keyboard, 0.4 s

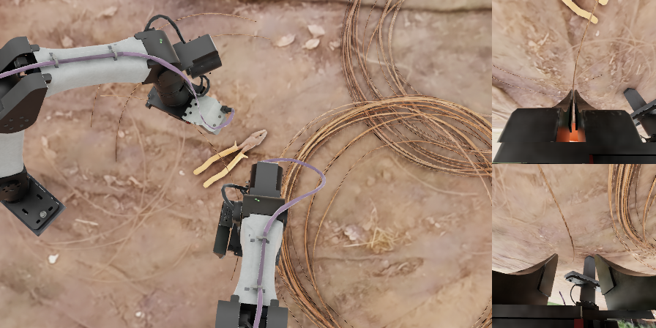R -10 1208 176, -17 98 2, 97 17 -19, 70. L -160 1196 479, 9 99 -8, -47 -3 -88, 2. Camera 1570, 0 96 29, 100 0 0

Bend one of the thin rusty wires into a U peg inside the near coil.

R> a2 f4 s2 e1 x40 L> x2
